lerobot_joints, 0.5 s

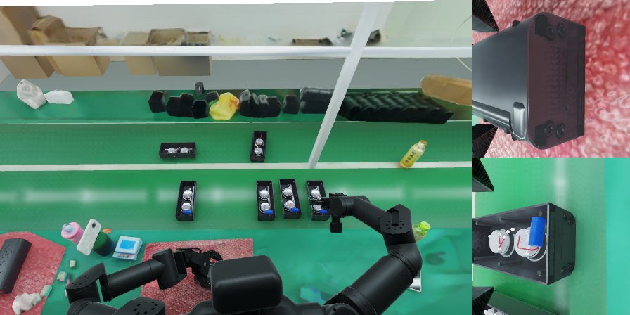R joints 80 -119 -46 -79 63 -17 15, 570 -451 88, 56 -6 -83, 7 100 -3, 108. L joints -44 60 -81 -122 -162 -26 38, 263 73 31, -11 -59 -80, 98 -18 0, 108. Camera -59 16 1244, 63 -4 -77, -7 -100 -1
{"right_j1.pos": 80.2, "right_j2.pos": -118.9, "right_j3.pos": -45.9, "right_j4.pos": -78.8, "right_j5.pos": 63.0, "right_j6.pos": -16.8, "right_j7.pos": 15.4, "right_grip.pos": 100, "left_j1.pos": -43.9, "left_j2.pos": 60.4, "left_j3.pos": -81.5, "left_j4.pos": -121.9, "left_j5.pos": -161.5, "left_j6.pos": -26.4, "left_j7.pos": 38.5, "left_grip.pos": 100}

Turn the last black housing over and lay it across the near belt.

{"right_j1.pos": 78.7, "right_j2.pos": -118.1, "right_j3.pos": -45.9, "right_j4.pos": -79.9, "right_j5.pos": 63.2, "right_j6.pos": -17.4, "right_j7.pos": 15.8, "right_grip.pos": 100, "left_j1.pos": -45.0, "left_j2.pos": 60.3, "left_j3.pos": -82.8, "left_j4.pos": -121.6, "left_j5.pos": -161.2, "left_j6.pos": -26.0, "left_j7.pos": 38.1, "left_grip.pos": 45}
